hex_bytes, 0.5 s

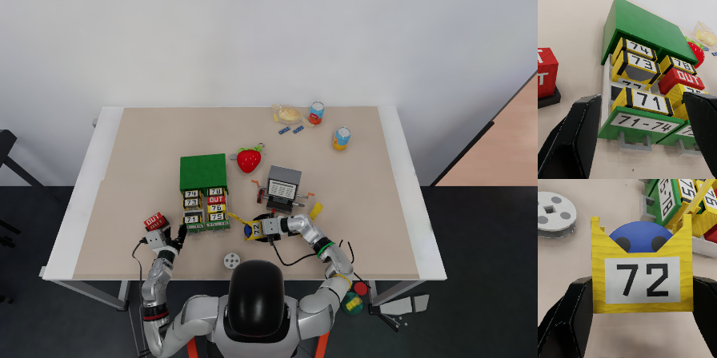R -20 1040 411, -86 50 5, -14 -34 93, 62. L -283 993 397, 7 27 96, 89 -45 5, 57. Camera 1107, 2 86 51, 100 -2 0

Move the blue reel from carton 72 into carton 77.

7FF7FE8088028037F74D266CAAC80A66377767A763
